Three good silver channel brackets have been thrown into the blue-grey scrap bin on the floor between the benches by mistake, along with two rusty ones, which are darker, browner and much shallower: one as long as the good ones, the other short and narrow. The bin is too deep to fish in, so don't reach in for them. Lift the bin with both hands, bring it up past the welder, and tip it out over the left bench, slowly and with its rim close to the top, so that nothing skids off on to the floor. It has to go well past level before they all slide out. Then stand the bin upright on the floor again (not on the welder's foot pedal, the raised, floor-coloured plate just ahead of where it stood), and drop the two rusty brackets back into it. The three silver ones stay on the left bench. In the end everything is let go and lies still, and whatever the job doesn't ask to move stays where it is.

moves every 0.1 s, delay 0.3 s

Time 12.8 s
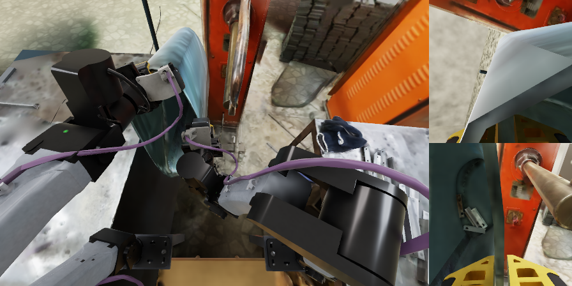C564 R490606326498507600600491502005 L463570340513529595530590468009

R495358515533502520495 L499378469530502520492
R476379522529498521495 L486394475528499522492
R460400528526494521495 L476409479526497523492
R448417529525491520495 L467433484524497523492
R444427528524490519495 L465450487522498523492
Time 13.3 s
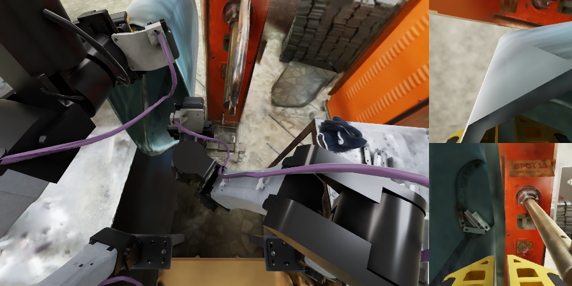C564 R483583330499489599600506502005 L462542337508515599517597484009

R448431523523493517495 L466456484522501521492
R452431520524495516495 L469457481522503520492
R458430514523501516495 L470456475523506520492
R464429510523505516495 L471454470524508521492
R470427503523508515495 L476452463526512520492
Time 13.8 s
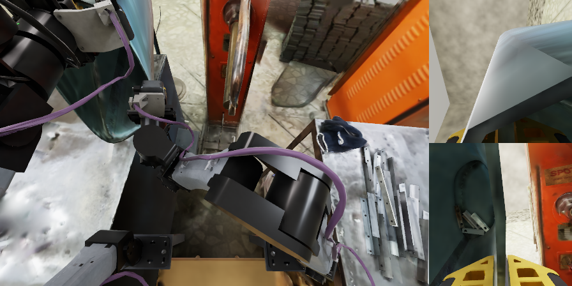C564 R455583337487481597597518516005 L439539339490508599505600492009

R478425498522510515495 L482449459526514519492
R493422497521512514495 L496445459526516518492
R505419498520512514495 L508440460526518518492
R515417500520512513495 L519437461527518518492
R519416500520511513495 L524435461527517519492
